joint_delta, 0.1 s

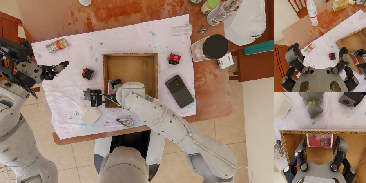R joints -32 -87 9 -69 -45 -35 57, 341 144 28, -9 44 -90, 98 21 0, 92. L joints 87 -74 -112 -118 58 -25 -64, 459 353 213, 79 -19 -58, -25 -97 -3, 120. Camera 444 44 706, -13 -2 -99, 18 -98 0

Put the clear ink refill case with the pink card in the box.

R512507513469529506536499
